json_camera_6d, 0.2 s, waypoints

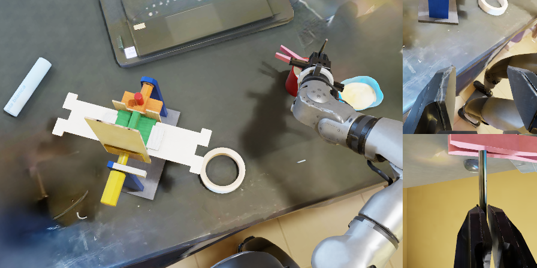R 232 -156 904, 25 -63 74, -96 -27 9, 5. L -174 275 790, 45 -51 73, 89 29 -35, 47. Camera 979, 0 -30 -95
{"right": {"position": [0.232, -0.156, 0.904], "rotation": [-0.145, 0.726, 0.672, -0.958, -0.273, 0.088], "gripper": 0.005}, "left": {"position": [-0.174, 0.275, 0.790], "rotation": [0.039, -0.808, -0.588, 0.891, 0.294, -0.346], "gripper": 0.047}}

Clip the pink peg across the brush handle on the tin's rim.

{"right": {"position": [0.232, -0.153, 0.912], "rotation": [-0.144, 0.725, 0.674, -0.959, -0.271, 0.087], "gripper": 0.000}, "left": {"position": [-0.173, 0.275, 0.789], "rotation": [0.044, -0.808, -0.587, 0.890, 0.299, -0.345], "gripper": 0.048}}
